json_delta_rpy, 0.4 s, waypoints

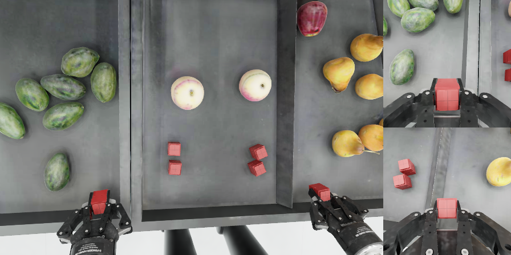R 273 -200 102, 46 12 -88, 26 -97 0, 32. L 227 335 115, 49 11 -86, 20 -98 -1, 32. Camera 436 250 667, -6 -17 -98, 13 -98 16

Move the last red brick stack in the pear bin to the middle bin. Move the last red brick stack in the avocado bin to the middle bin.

{"right": {"position": {"x": -9.4, "y": 102.3, "z": -18.4}, "rotation": {"roll": 0.1, "pitch": 0.5, "yaw": 4.3}, "grip": 0.21}, "left": {"position": {"x": 6.7, "y": -132.6, "z": -10.6}, "rotation": {"roll": -1.3, "pitch": 1.5, "yaw": -13.4}, "grip": 0.22}}
